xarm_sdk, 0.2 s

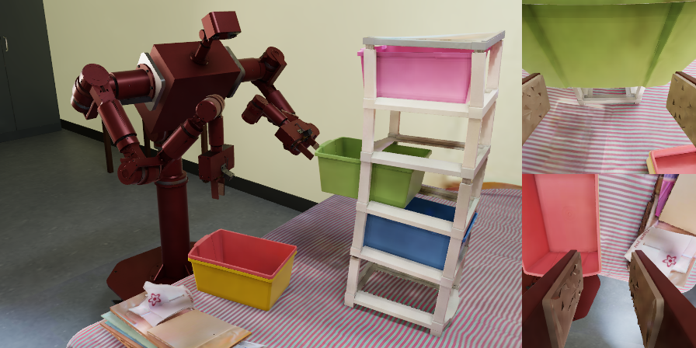R 375 -165 424, 0 0 -100, 37 -93 0, 26. L 417 238 482, 79 22 -57, 26 -97 0, 70. Camera 1510 -999 1000, -70 63 -34, 67 75 0
right.set_servo_cartesian([374.9, -164.9, 424.0, -179.9, -0.1, 22.0])
right.set_gripper_position(297)
left.set_servo_cartesian([416.6, 237.6, 482.2, -179.6, -55.3, 14.8])
left.set_gripper_position(803)

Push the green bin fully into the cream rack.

right.set_servo_cartesian([375.0, -164.9, 424.1, -179.9, -0.2, 21.9])
right.set_gripper_position(294)
left.set_servo_cartesian([421.2, 239.7, 481.8, -179.3, -55.3, 14.8])
left.set_gripper_position(806)
